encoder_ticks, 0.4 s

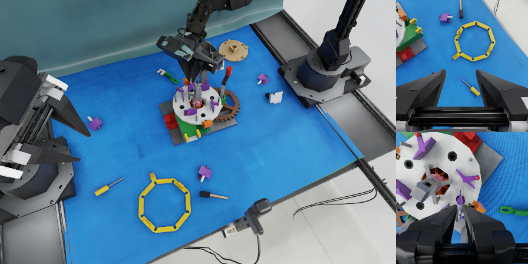R joints -17 13 8 14 58 -56, 85 -30 133, -15 22 -96, 83 55 0, 7. L joints -27 -45 36 -2 63 9, -115 254 299, -28 -51 -81, -82 56 -8, 39. Camera -331 135 646, 42 -20 -89, -39 -92 2
1860,2196,2134,2213,2707,1407,7,1741,1530,2454,2029,2770,2153,39

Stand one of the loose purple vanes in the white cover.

1863,2203,2146,2216,2688,1410,0,1741,1530,2454,2029,2770,2153,39
